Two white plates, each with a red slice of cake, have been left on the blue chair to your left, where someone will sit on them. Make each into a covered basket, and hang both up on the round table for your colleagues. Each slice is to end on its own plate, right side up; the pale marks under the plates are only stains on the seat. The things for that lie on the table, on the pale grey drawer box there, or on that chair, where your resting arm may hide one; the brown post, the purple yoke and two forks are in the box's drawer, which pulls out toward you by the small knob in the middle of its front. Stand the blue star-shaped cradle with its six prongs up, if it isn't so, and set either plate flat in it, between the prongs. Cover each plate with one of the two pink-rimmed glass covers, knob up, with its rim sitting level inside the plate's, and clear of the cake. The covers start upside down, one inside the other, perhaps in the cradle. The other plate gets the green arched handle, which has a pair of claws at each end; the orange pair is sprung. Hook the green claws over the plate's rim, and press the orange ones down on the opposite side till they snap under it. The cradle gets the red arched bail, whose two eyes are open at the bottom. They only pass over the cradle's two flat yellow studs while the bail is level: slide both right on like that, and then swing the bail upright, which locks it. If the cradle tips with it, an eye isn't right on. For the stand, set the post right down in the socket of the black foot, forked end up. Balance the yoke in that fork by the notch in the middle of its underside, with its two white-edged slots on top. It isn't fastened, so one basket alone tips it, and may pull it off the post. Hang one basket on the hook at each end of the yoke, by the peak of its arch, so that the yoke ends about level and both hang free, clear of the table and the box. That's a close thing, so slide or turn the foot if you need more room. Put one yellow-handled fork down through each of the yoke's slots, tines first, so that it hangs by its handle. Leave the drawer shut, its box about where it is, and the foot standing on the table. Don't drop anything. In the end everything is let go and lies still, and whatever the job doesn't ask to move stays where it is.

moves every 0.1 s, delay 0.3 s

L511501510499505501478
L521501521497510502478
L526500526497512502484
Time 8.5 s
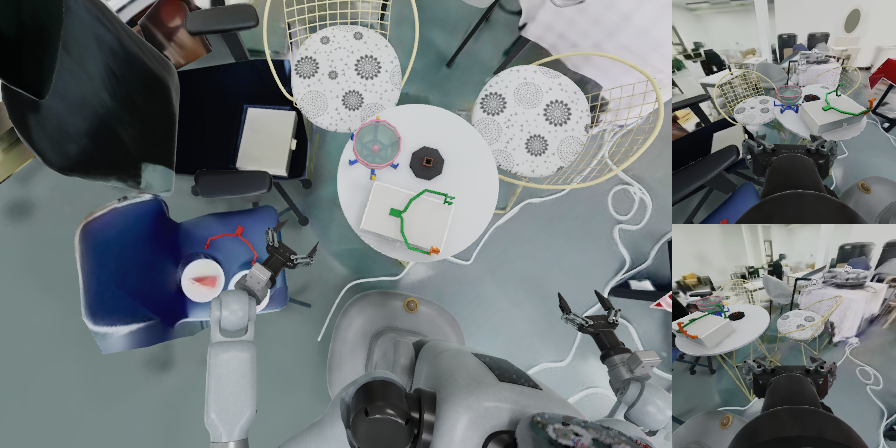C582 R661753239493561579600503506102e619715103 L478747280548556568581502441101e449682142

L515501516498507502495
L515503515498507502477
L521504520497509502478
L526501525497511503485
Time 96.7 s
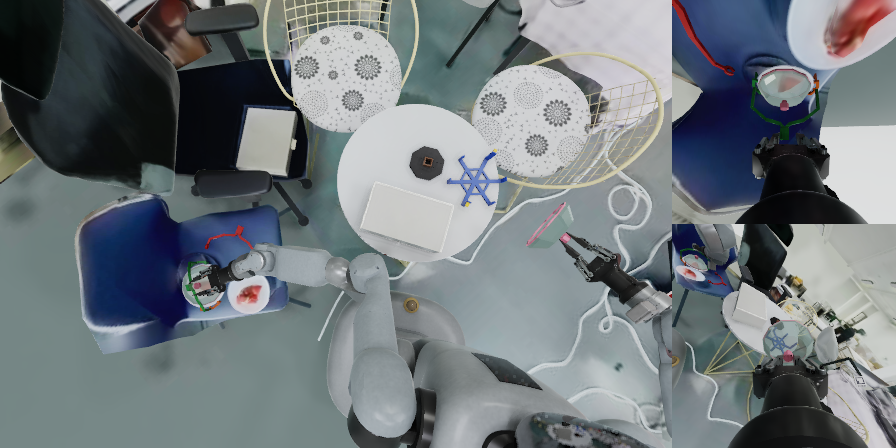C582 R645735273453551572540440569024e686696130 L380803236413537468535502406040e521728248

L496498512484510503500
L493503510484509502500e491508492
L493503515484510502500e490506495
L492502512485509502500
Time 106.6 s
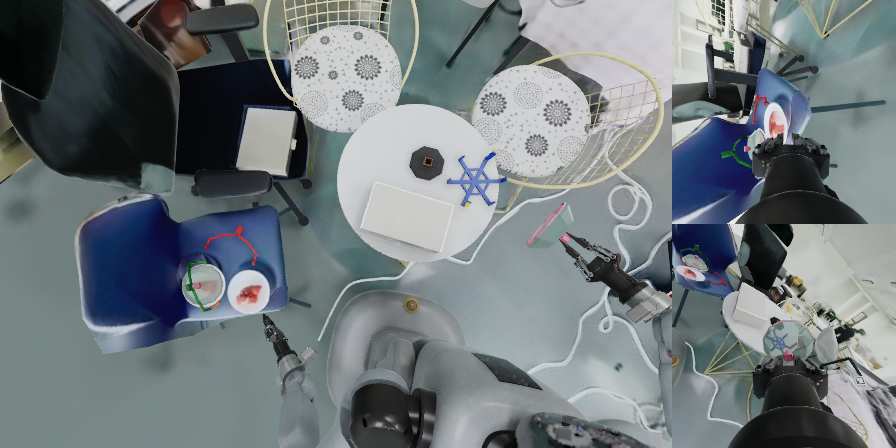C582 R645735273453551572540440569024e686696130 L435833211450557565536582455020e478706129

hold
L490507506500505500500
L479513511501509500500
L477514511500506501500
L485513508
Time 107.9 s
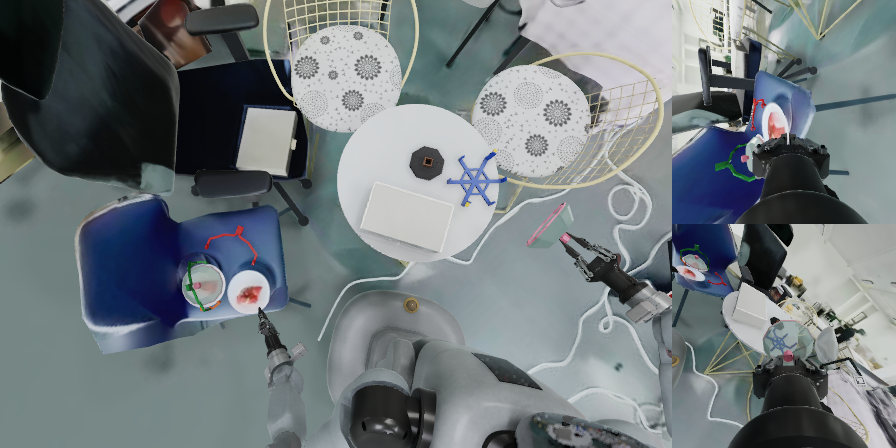C582 R645735273453551572540440569024e686696130 L428839217456557570531582453005e471710137

L499479500
L499471503
L500469503
L501470504
L501481504
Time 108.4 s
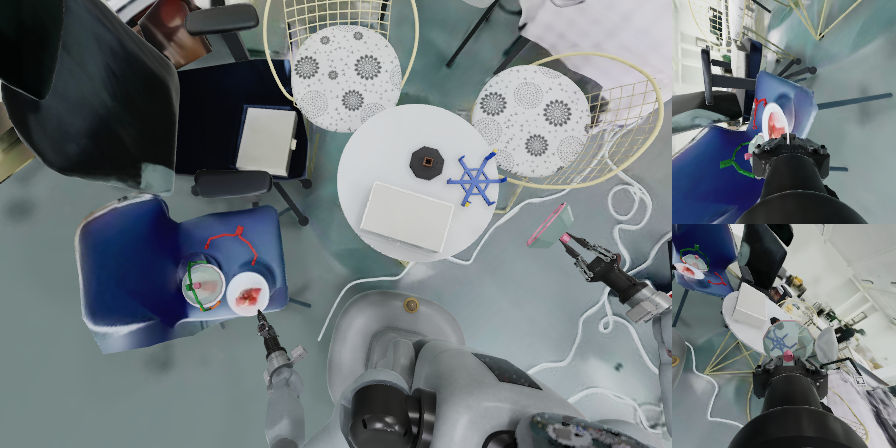C582 R645735273453551572540440569024e686696130 L428833216456558569531582451005e470706134

L500493503
hold
hold
hold
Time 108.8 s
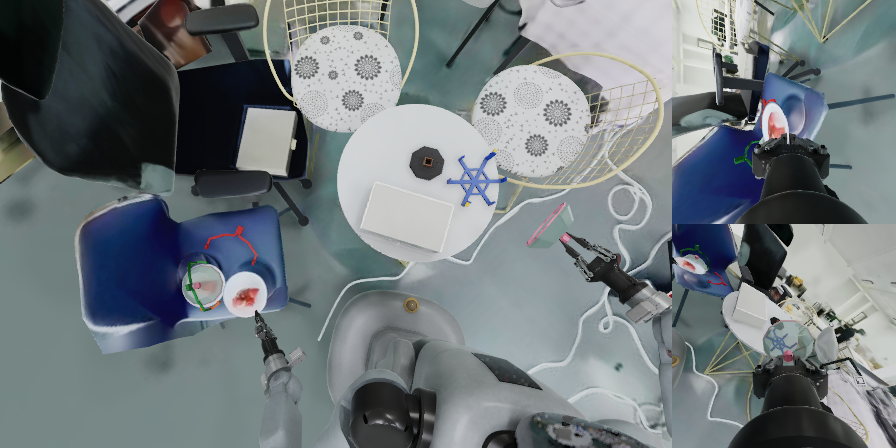C582 R645735273453551572540440569024e686696130 L428825216456558569531582452005e468698130

hold
L506492513501506500495
L513486524501513501495
L513487523500512501495
L514488521500512500495
L517486525500515500495
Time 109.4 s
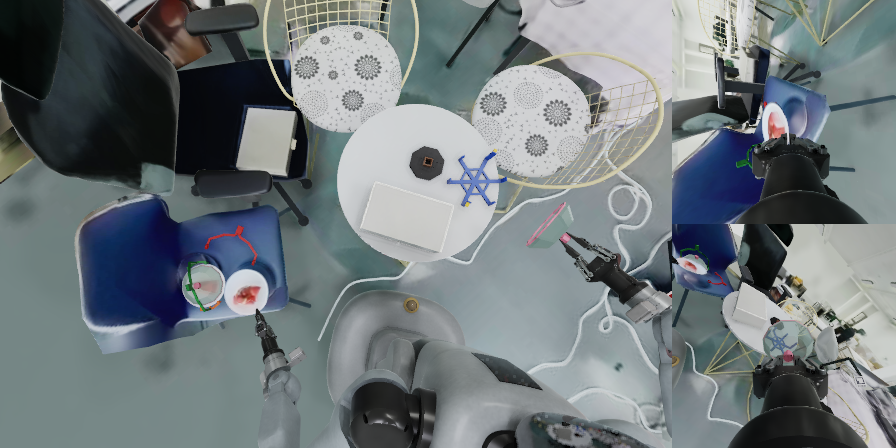C582 R645735273453551572540440569024e686696130 L430823219460557572528582450005e466696131

L513488522500512500495
L514488522500512500495
L517486524500514500495
L514486523500512500495
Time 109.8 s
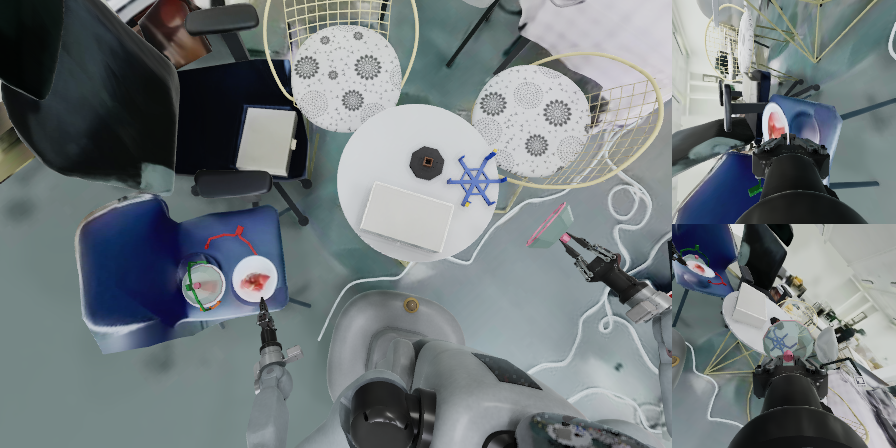C582 R645735273453551572540440569024e686696130 L435817229474557578517583446005e458691136

L514486523500512500495
L517485525500514500495
L514485524501512500495
L515485523501512500495
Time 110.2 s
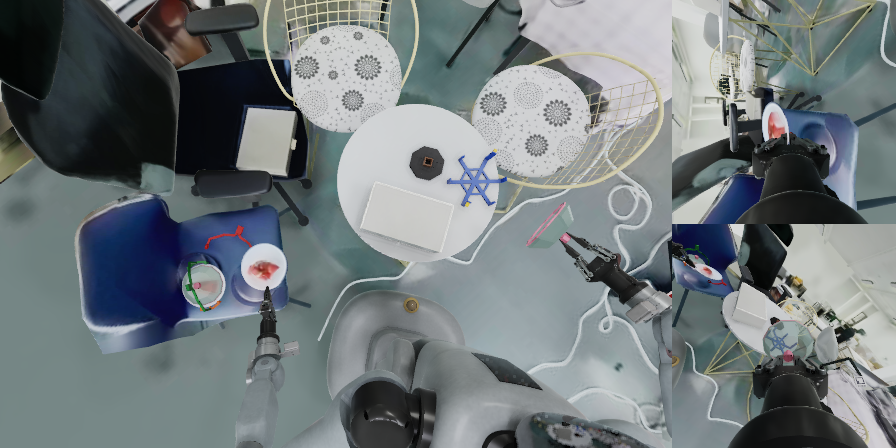C582 R645735273453551572540440569024e686696130 L441812238488557581508582444005e451687141

L517485523500514500495
L515485524500513500495
L518481528500514500495
L523477532500517500495
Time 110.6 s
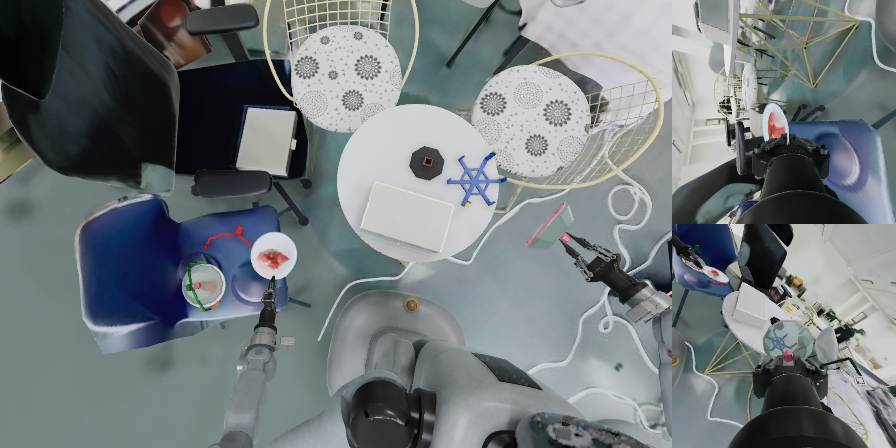C582 R645735273453551572540440569024e686696130 L447806248504557582497582443005e445681149

L526471539501519500495e480477539
L525470538501519501495e482476540
L525470535500518501495
L526469535500517500495
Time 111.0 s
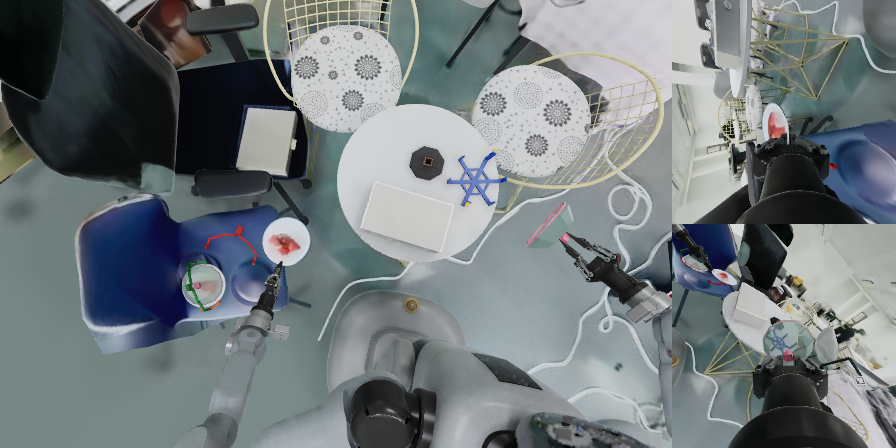C582 R645735273453551572540440569024e686696130 L455798261522557579484582446005e438675160

L527468534500516500495
L526467534501515500495
L527466532501514500495
L527467532501514500495
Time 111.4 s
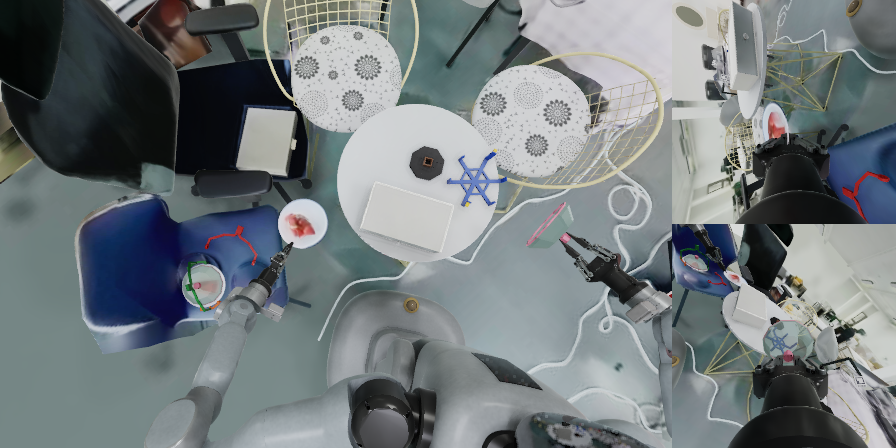C582 R645735273453551572540440569024e686696130 L465785275542557571470582451005e432666174

L530467531501514500495
L530468530501514500495
L533469529501513500495
L534470529501513500495
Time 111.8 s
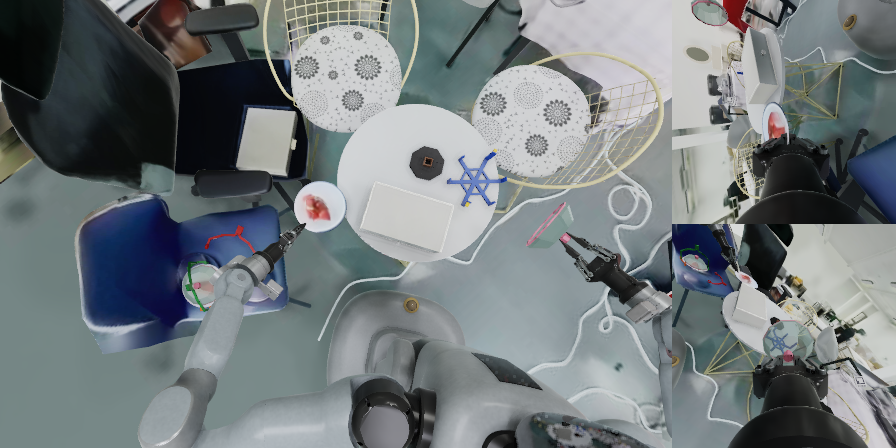C582 R645735273453551572540440569024e686696130 L477772288556557560461582459005e431663181

L534477523501512500495
L530485519501510500495
L527490515500509500495
L529492515500509500495
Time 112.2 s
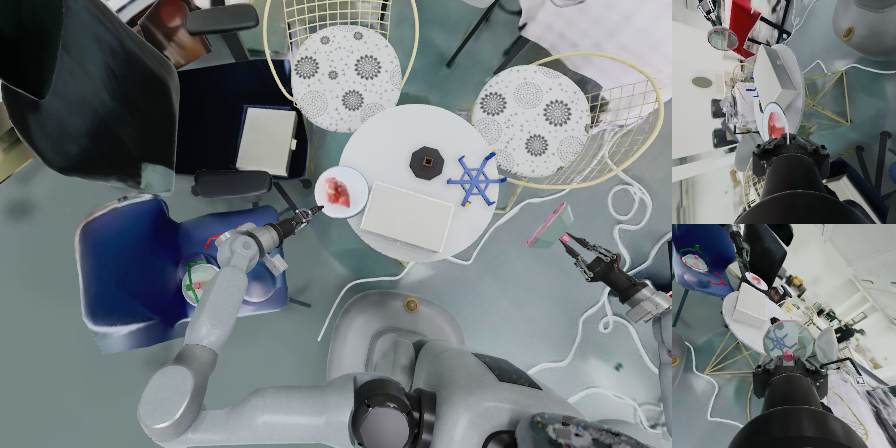C582 R645735273453551572540440569024e686696130 L491760300567557548453582468005e430663192

L531493514500510500495
L531495513500510500495
L531496513500509501495
L532498512500509501495
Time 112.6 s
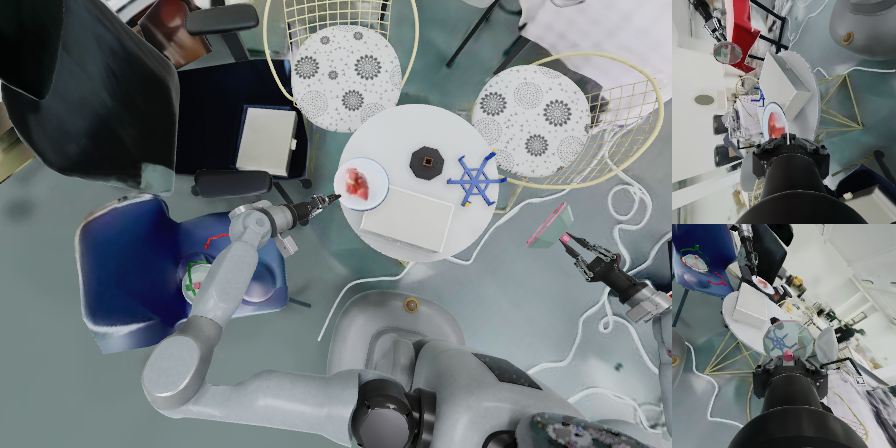C582 R645735273453551572540440569024e686696130 L504756306573557538449582474005e431662205

L532498511500509500495
L531500511500508500495
L531502510500508500495
L531502510500508500495
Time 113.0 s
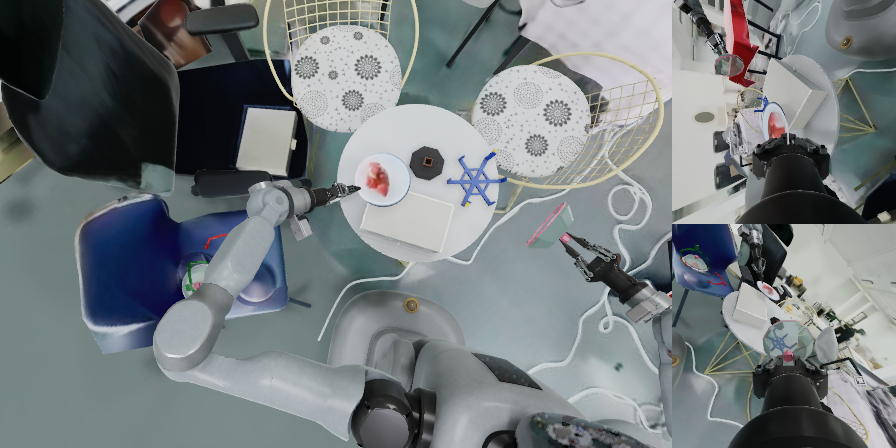C582 R645735273453551572540440569024e686696130 L518754311577557528446582482005e435659220

L531502510500508500495
L532502511500508500495e524492539
L532502510500508500495e527491538
L531503510500508501495
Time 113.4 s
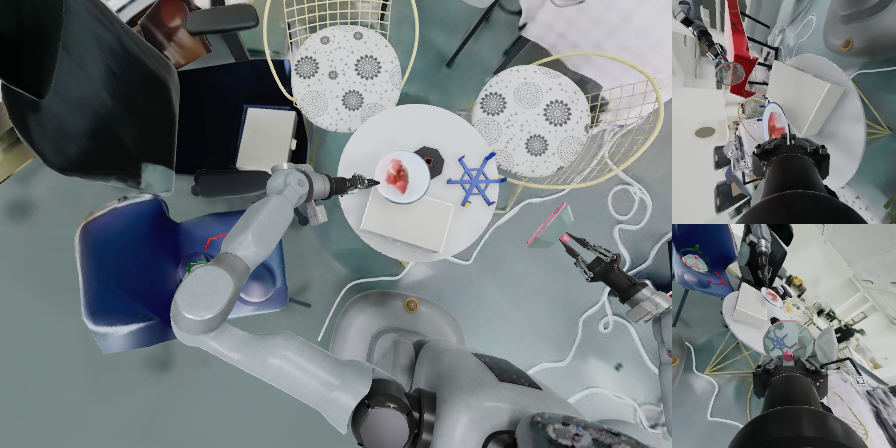C582 R645735273453551572540440569024e686696130 L531755315580557518444582489005e442657235

L531504510500507501495
L531504510500507500495
L532503509500507500495e532496530
L532504510501507500495e536494530
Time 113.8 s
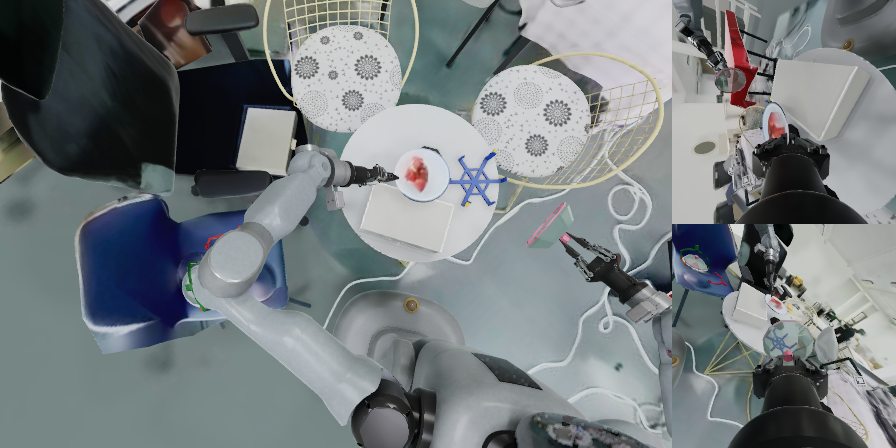C582 R645735273453551572540440569024e686696130 L545756318581557508443582495005e452655250

L531504509501507501495
L530505509500506501495
L532506507500506500495
L533504508501507500495e539501522
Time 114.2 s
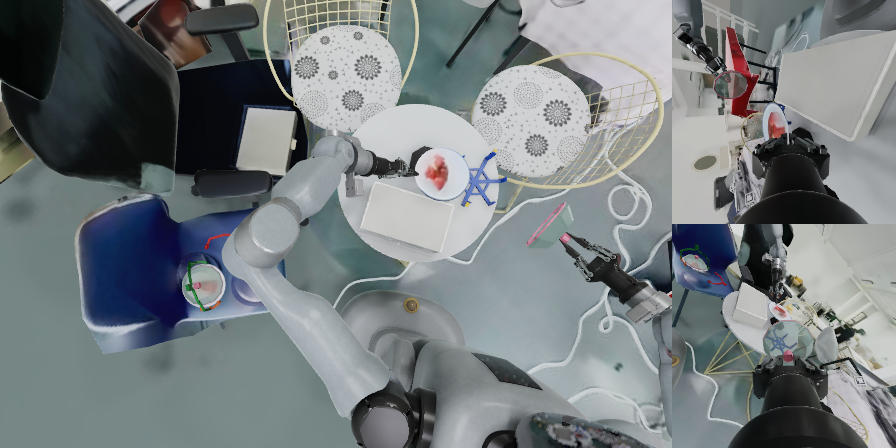C582 R645735273453551572540440569024e686696130 L560757321582557499443582502005e466655262

L532504507501507500495e542499521
L530505508500506501495
L526505507500504500495
L517504505501503500495
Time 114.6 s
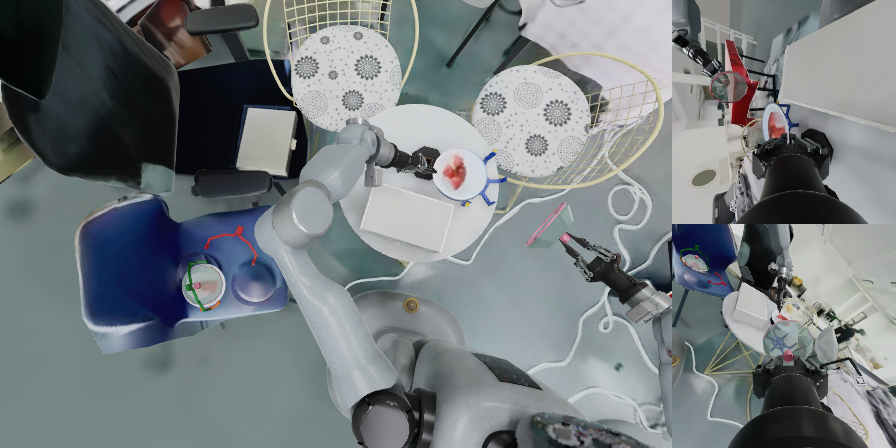C582 R645735273453551572540440569024e686696130 L572759323582557492443582506005e478656270

L514504504501503500495e525500508
L513505504e528499508
L511507503500502501495
L507505504
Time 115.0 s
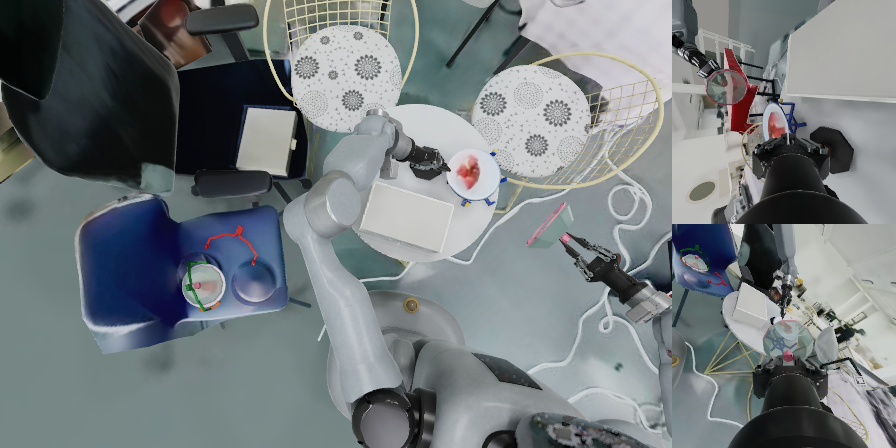C582 R645735273453551572540440569024e686696130 L583761325581558486444582511005e490658275

L506504504501501500495
L506503502500502500495e516500503
L506502502e518498503
L504503502
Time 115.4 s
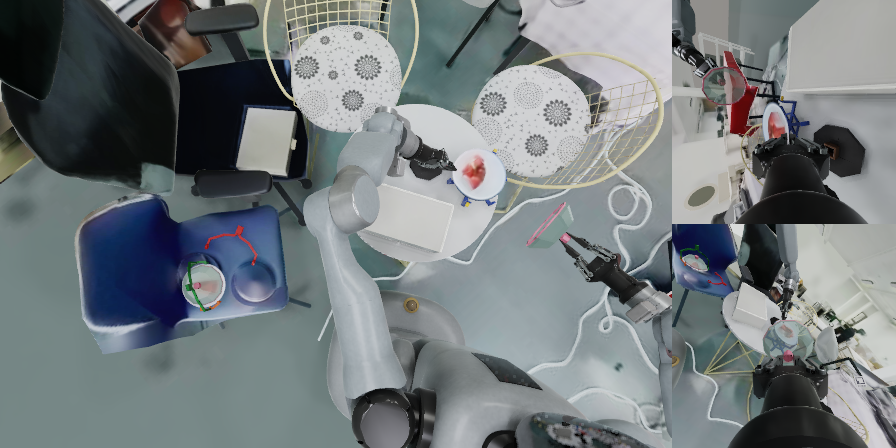C582 R645735273453551572540440569024e686696130 L588763326580558484444582513005e499659278

L503502503
L504503502500501500495
L503502500e511500501
hold
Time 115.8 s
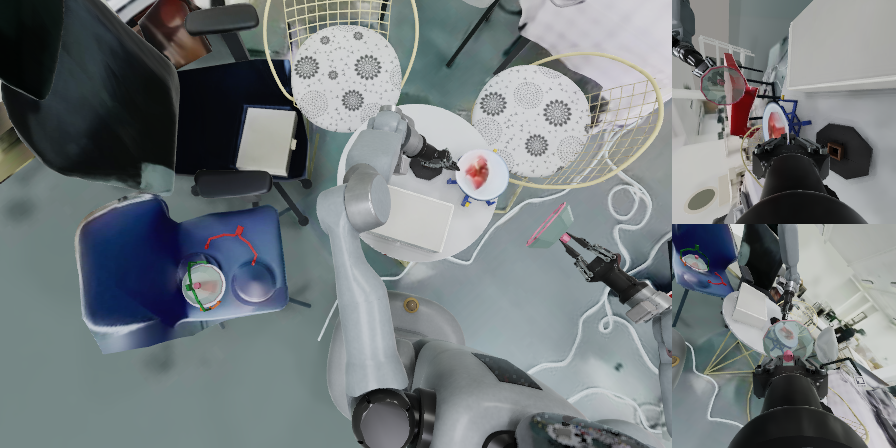C582 R645735273453551572540440569024e686696130 L591764326580557482444582513005e504659279

L498500502
L498500502
L498500502
L500499501
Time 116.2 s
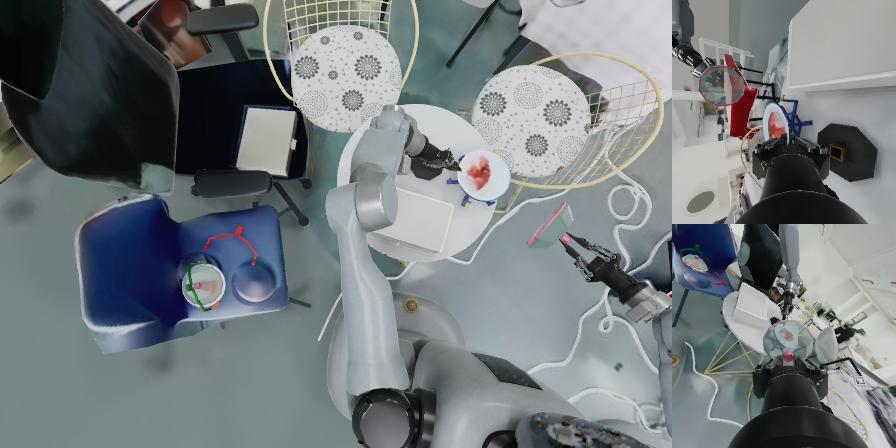C582 R645735273453551572540440569024e686696130 L592765326580557481444582514005e508660279

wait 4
L500509499501500498495
L501518497502500497495
L499518495
L500512499
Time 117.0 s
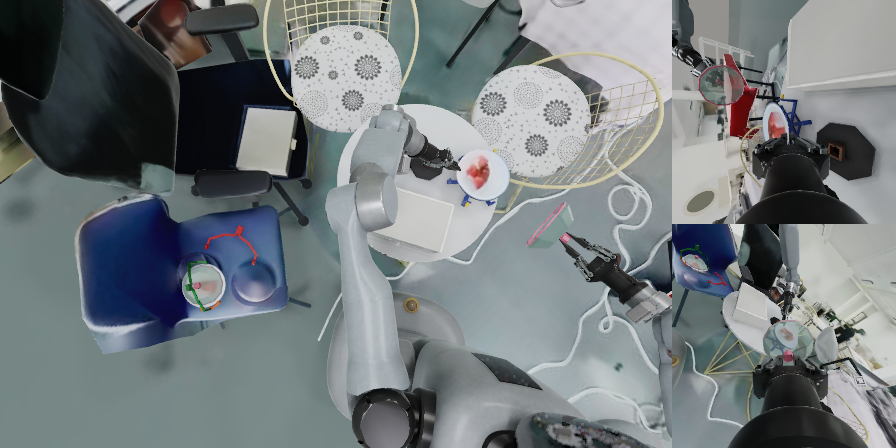C582 R645735273453551572540440569024e686696130 L592765327580557482445582514005e508660279

L501511503
L500514500
L500511500e510509500
L500504501e509503501
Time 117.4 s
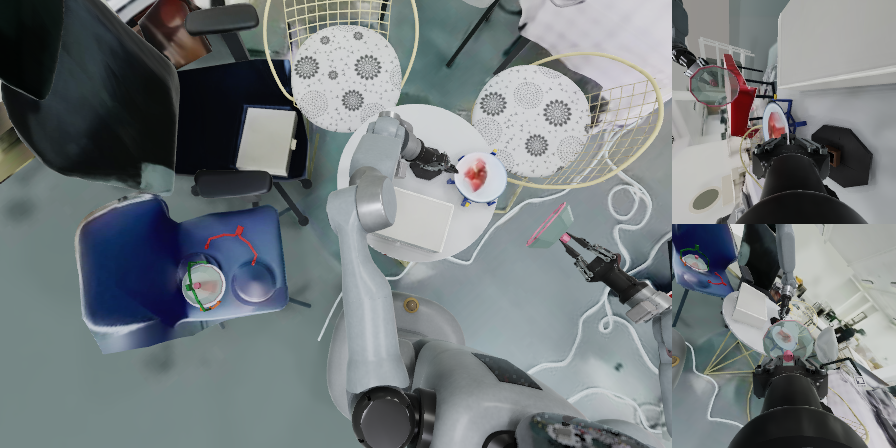C582 R645735273453551572540440569024e686696130 L592771326581556482446583515005e509665279

L499505500
L499506500
L500507500
L500508500
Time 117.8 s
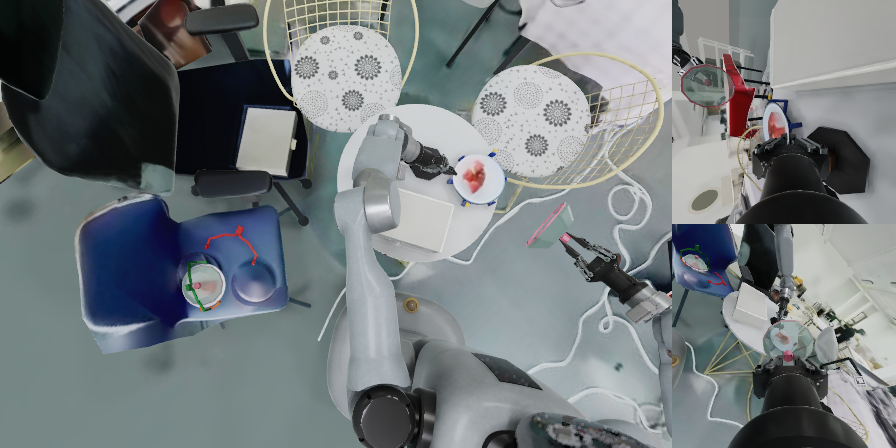C582 R645735273453551572540440569024e686696130 L592775326581556482446583515005e511668279

L500507501
L500506500
L499503499
L499502499
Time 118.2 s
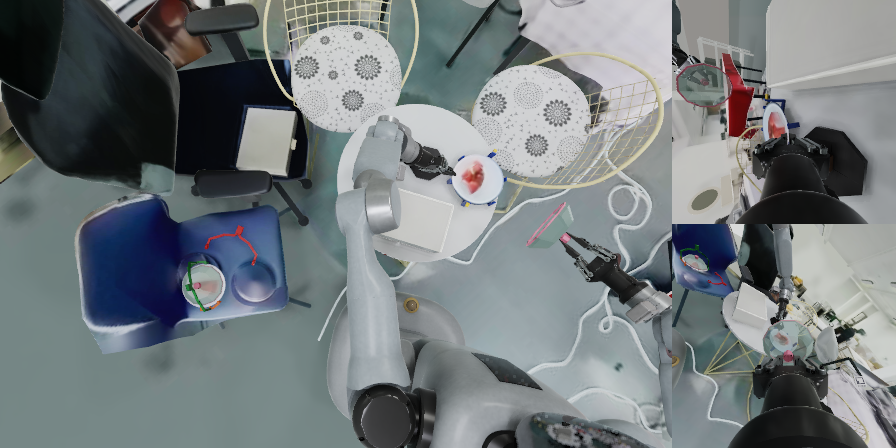C582 R645735273453551572540440569024e686696130 L592777326581556482447583515005e512670279

L499502499
L499502499
L499502499
L499502499
L499502499
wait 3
R497500503498496494490 L499500501500500500514
R495500506497492488490 L499499502500500500512
R493498508497489486490 L490487504500500500509
R492500508497489487490 L481475507
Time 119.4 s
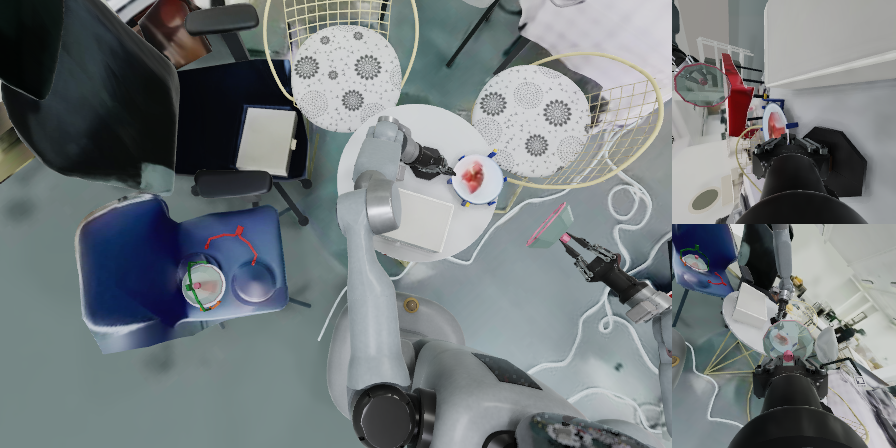C582 R645735273453552571539440569024e687694131 L592778326581555483447583515006e512670279

R496500506498493492490 L483478509
R497500506498494493490 L481483502500498499500
R495502508498493492490 L476481495499497499500
R496500510499493490490 L469477499500495499500e481469497
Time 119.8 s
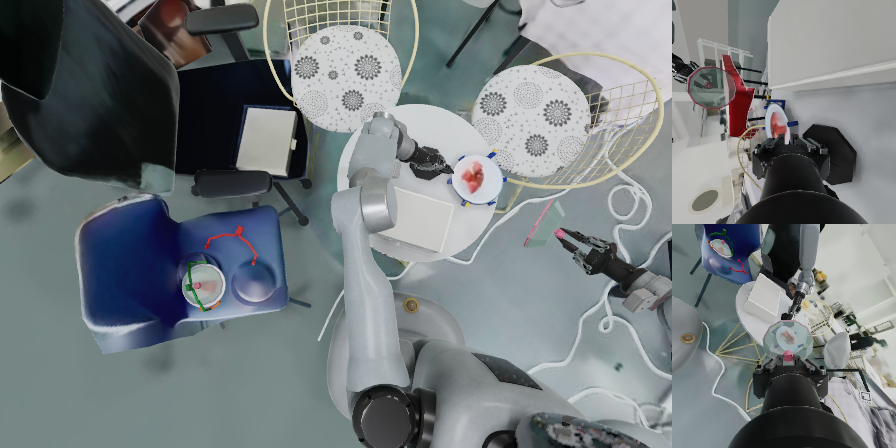C582 R642735276454563563518437576024e697683142 L587773327581556483446583516015e509666279

R499501505499496494490 L482486499500497499500e495480499
R497500507499496495490 L481492493499497499500
R495502510498494492490 L473491492499495498500
R490499514499493493490 L465488493499493498500
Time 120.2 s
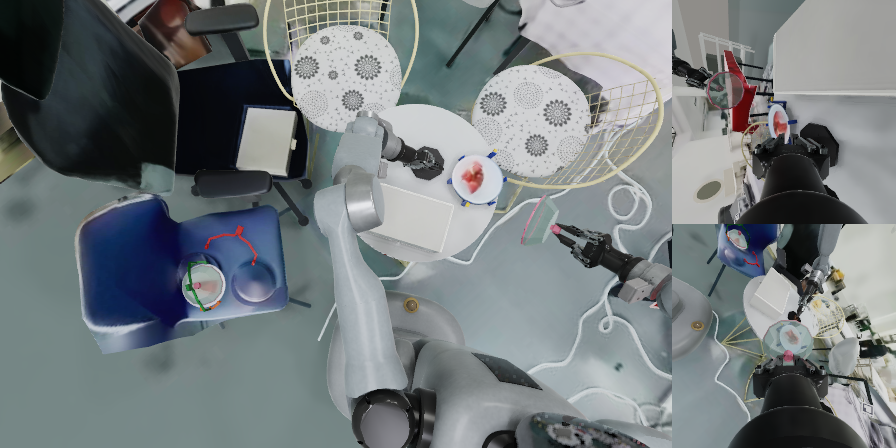C582 R640736279456569557505438578024e702673153 L578766327582555486446583514015e501657278

R494496512500495496490 L477492494499495499500
R495499511500495495490 L480492494498495499500e491484495
R494502512499494492490 L474489493498493499500e488481493
R490502514499493492490 L465489492499493500500
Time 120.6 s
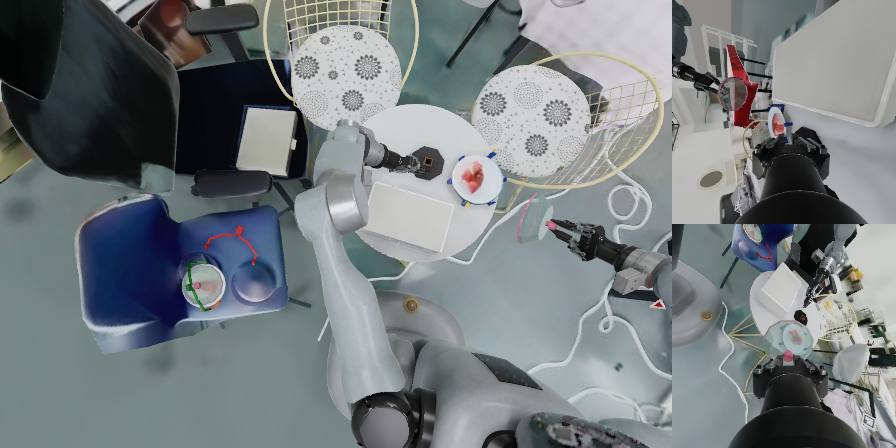C582 R638737282458575551492441580024e700686160 L566763324584554491447584509015e494651276

R494500511499495495490 L477492494499495499500
R493501510499495495490 L479492494499495499500
R493503513499494492490 L473488492499493499500
R489503514499493492490 L465488492498491500500
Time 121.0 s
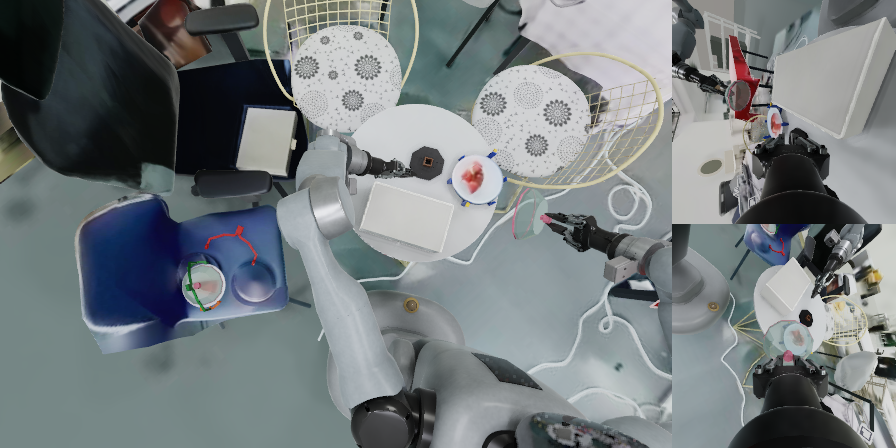C582 R636738286462580546479444580024e698695171 L555760321585553497447585503015e487645273

R493501510499495495490e500494522 L479492493498494500500e491487492
R494501510499495495490e502489522 L480491494499495499500e492487492
R495503513499494492490 L474489492499493499500
R490504515499493491490 L466488492499491500500
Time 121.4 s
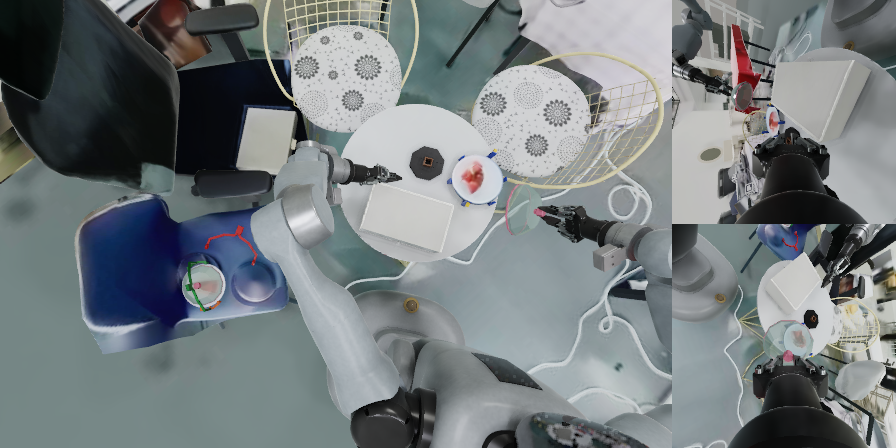C582 R633740290466584542468448579024e695699181 L545758318584553503447585497015e480640268

R492503510499495494490 L478492493499494500500
R493502510499496494490e500485522 L480491494499494500500
R493504513499495492490e500481527 L473489492499492500500
R492503515499493491490 L466489491500490500500
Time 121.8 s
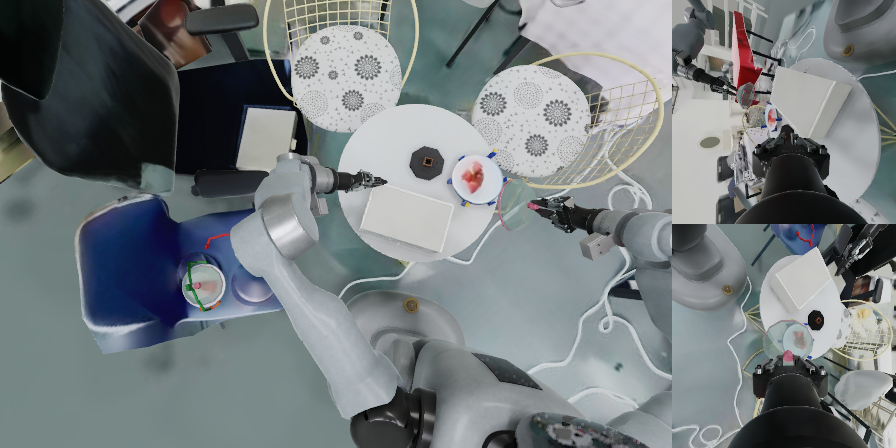C582 R629741295472588537455453576024e694697193 L533754314584554511447584491015e473634262

R495503510499495494490 L479492493500493499500
R493503510499496494490 L480492493499494499500e493490489
R493505513499495491490e495481527 L473489492500492500500e491486484
R487504515499493491490e494476531 L467489490500490500500
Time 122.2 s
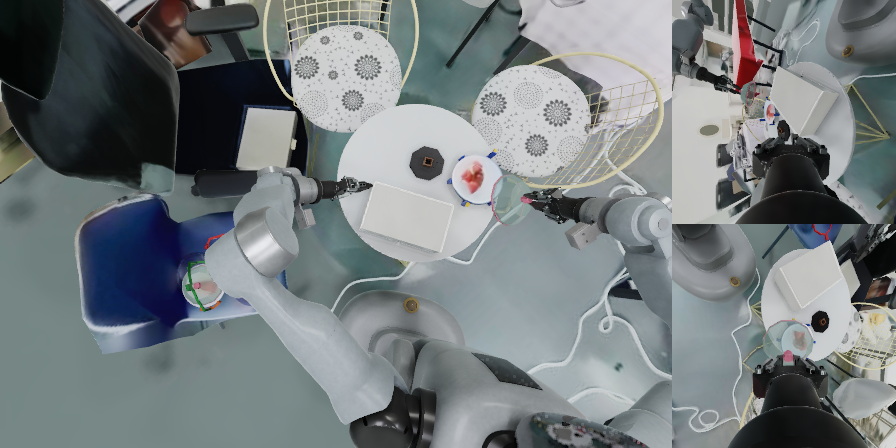C582 R626743300478591534444460573024e692693204 L522751310582555519448584485015e466629255

R496502510500496493490 L479492492499493499500
R495503510500496494490 L479492493499493500500
R493505512499494492490e490483524 L473488493500491500500
R488504515499493491490e487478530 L467489489500490500500
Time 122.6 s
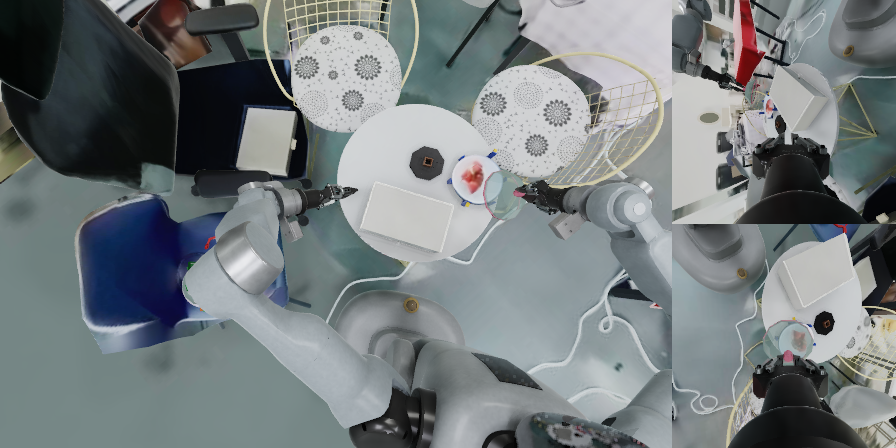C582 R622744305486594531435467568024e689688214 L511748307579555527449583478015e462624249

R496501511500496493490 L479492492500493500500
R496503510500496493490 L479492493501493500500
R494505512499495491490e486481524 L473489491501491500500
R487505514499494490490e482475528 L467489489500489500500
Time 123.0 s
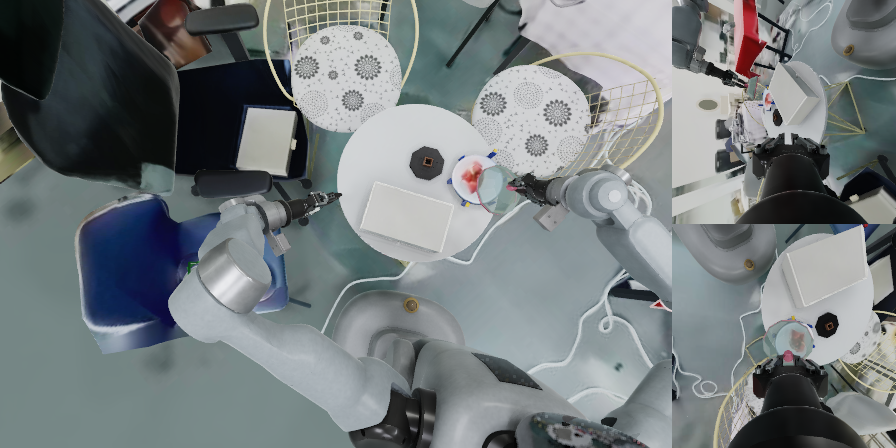C582 R619746309493595530427475563024e685683223 L500745303575556536451583472015e459619243

R496501512501497493490 L480492493500493500500
R496502511501497493490 L480491493501493501500
R494504513500495491490e482480521 L473487492501491501500
R487505513499493490490e477475525 L467489488500489501500
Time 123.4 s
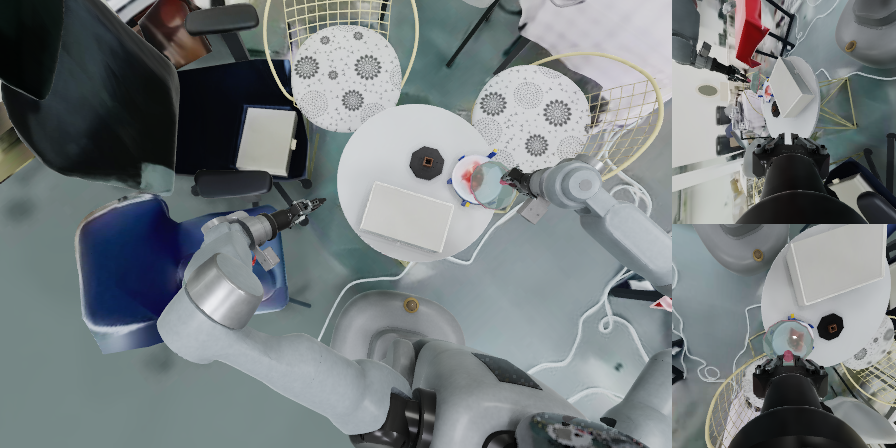C582 R615748314502596529420484558024e679676232 L490742298570557544454582467015e458615238

R497501511500497493490 L479492493501493500500e498493489
R498508508501498495490 L480492492501493500500e498493489
R499513507501498495490e488487511 L477490492502492500500
R495515504499497496490e486483512 L477491491501492501500
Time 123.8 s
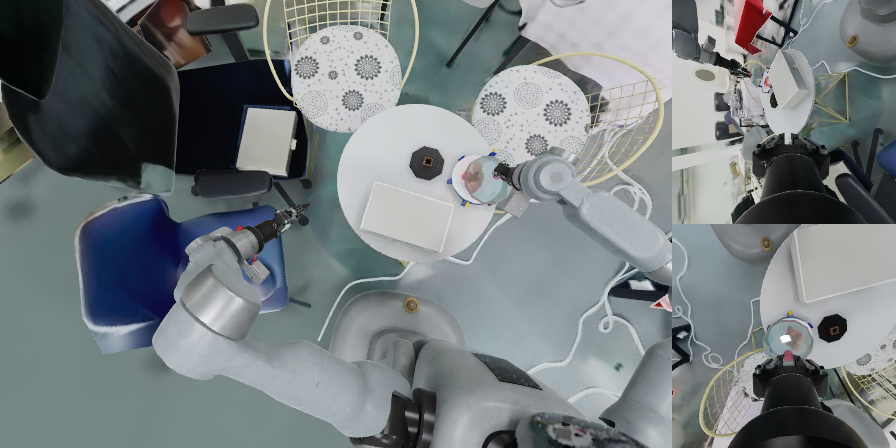C582 R611749318510595529415493552024e672670240 L479738294563557553457582462015e459611234

R501509506500498495490 L481491495501493501500
R501507506501499496490 L485493496501495500500
R499505503 L492495499
R500507501e495486504 L497496502
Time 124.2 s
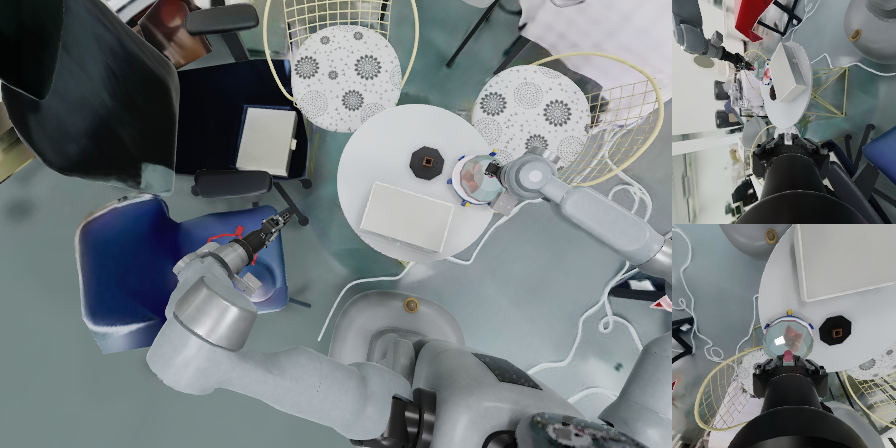C582 R610754320515594530413499548024e667666244 L470735290556557559460582459015e459609231

R502509500e496484504 L499497503
R504507501 L499497503
R502506501 L499497503
R501506501 L499497503
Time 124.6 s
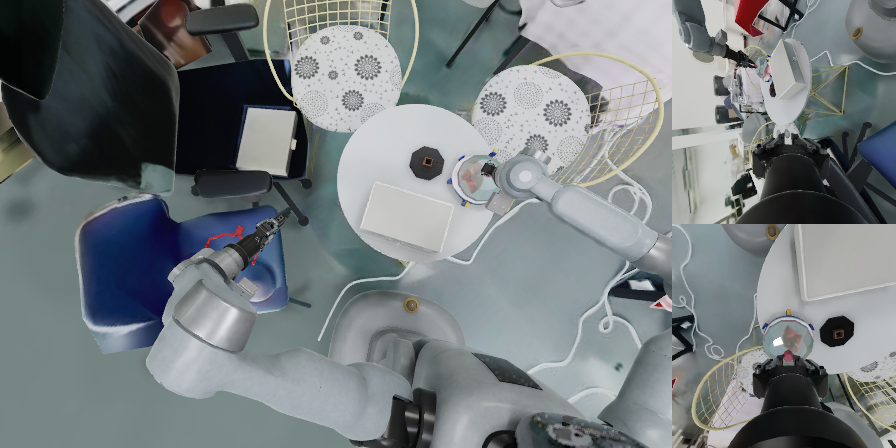C582 R609757321516594530412500548024e664664245 L467735289554558561461582457015e459608230

R501506501e497492502 L499497503
R501506500e496490503 L499498502
R502504501
R502502501
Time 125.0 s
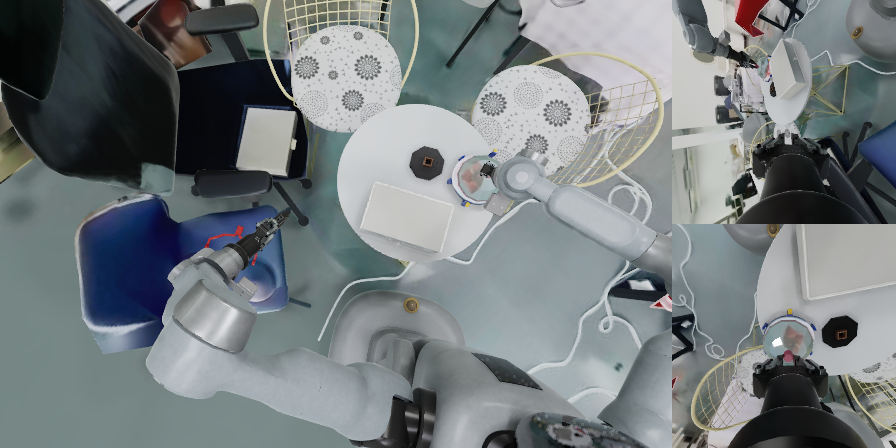C582 R609760321517594530412500548024e664663246 L467734289554557561461582458015e459608230

hold
hold
hold
R500503501
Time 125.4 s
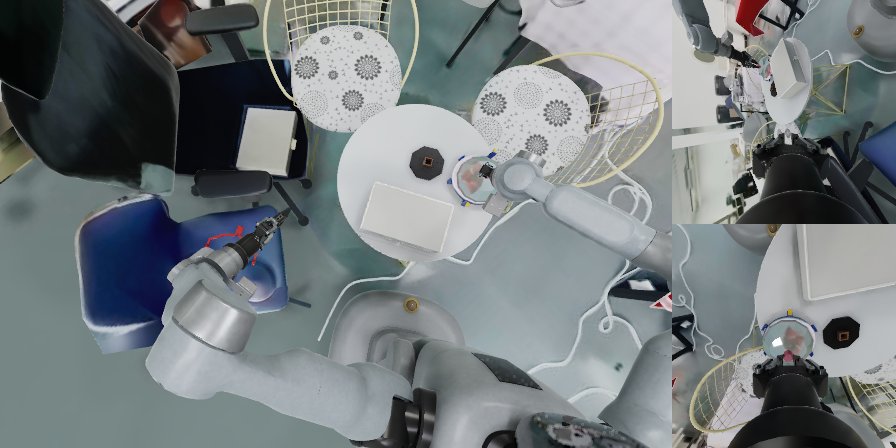C582 R610761321517594530412501548024e663661247 L467734290554557562462582458015e459608230

R500505501
R500507500
R500506501501500500490
R499506501
R499505500
R499503499e498495501
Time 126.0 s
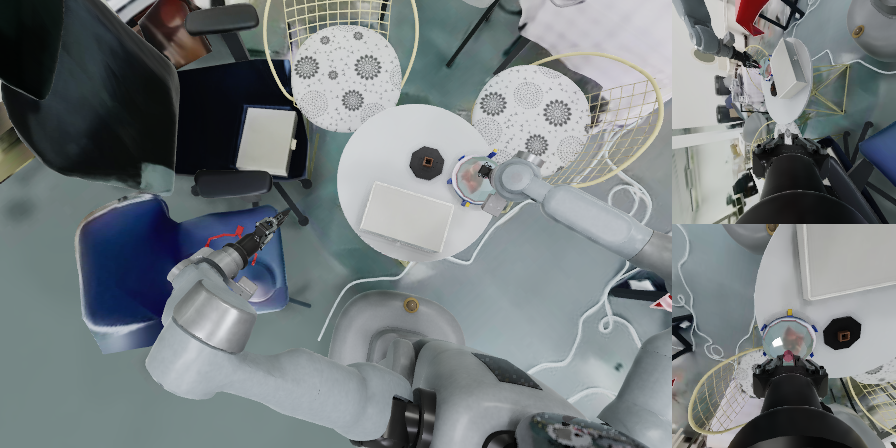C582 R610763322517594531412500548024e662662247 L467734290554557562462582458015e459608230

R500503499e499495501
R500503498
R500503498
R500503498
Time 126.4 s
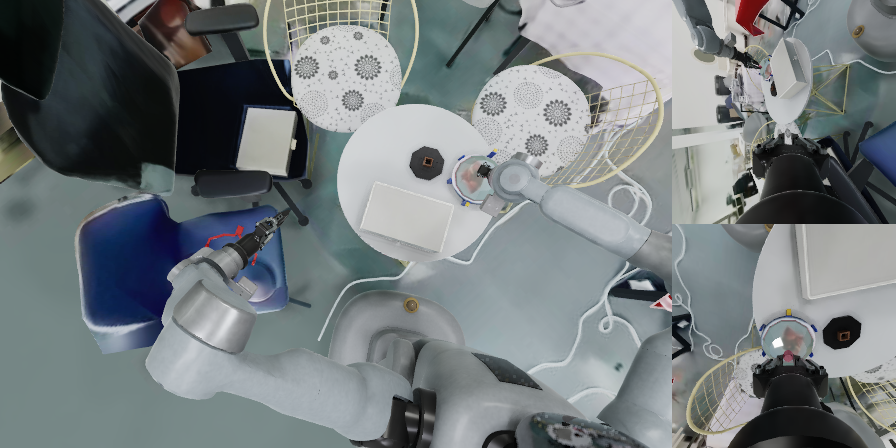C582 R609764322517593532412500548024e662662247 L467734290554557562462582458015e459608230

R500503498
R500503498
R500503498
R500502499500500500520 L511508497496495496500
R500500500500500500520 L521515494493489491500
R498486496500500500517 L530520490491488489505
R496472492500500500506 L529520489490489489505
R500464490501500503500 L527517491491490489506
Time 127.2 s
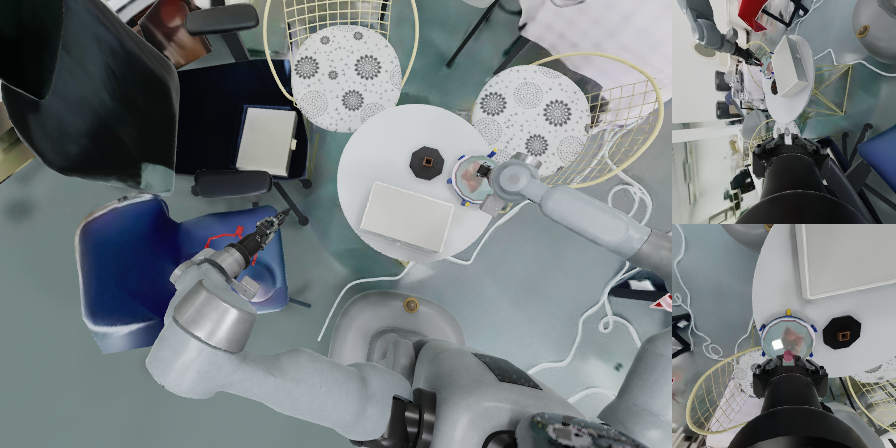C582 R609764322517593532412500548031e662661247 L469736290553557563467582453015e459608230

R506466487501500507500 L525516491492491490500
R508475489501500506500 L519512492494494493500
R512486485503500510500e533491473 L521512492493493492500
R517492478504501515500e547499457 L524516492491489490500
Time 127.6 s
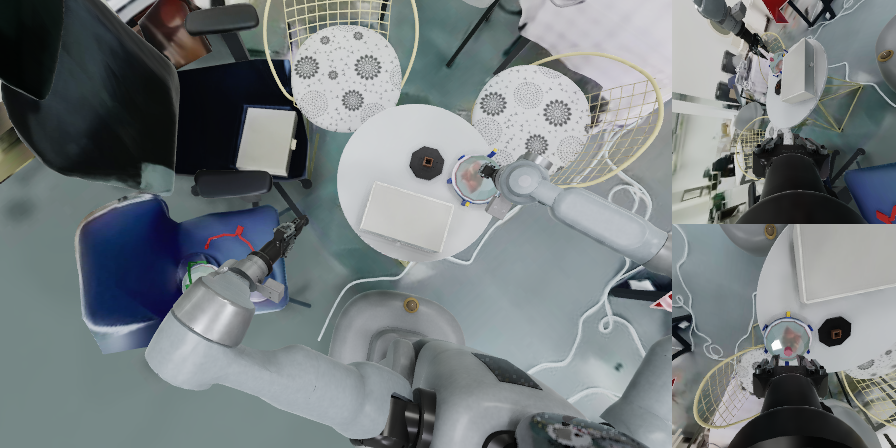C582 R609754319514594532412497548042e666656244 L479743287550557565489579440021e457612232

R529494474504503516500 L529517489490489489506e488513496
R522494473505502517500 L529517489490490489506e487514494
R522494471505502516500 L528515491491489489506
R522493471505503516500 L528515490491489489500
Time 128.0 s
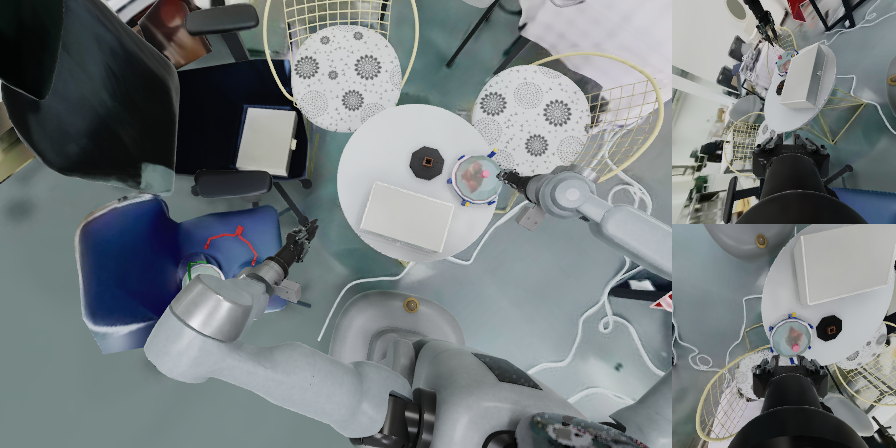C582 R616747313499593537415479549042e682654230 L486749284548558566508572431023e454615232

R512496482503502509500 L518509492494494493500
R512496482504502509500 L517508493494495493500
R514493476506503514500 L521512492492491491500
R517498481503504509500 L518508492494494493500
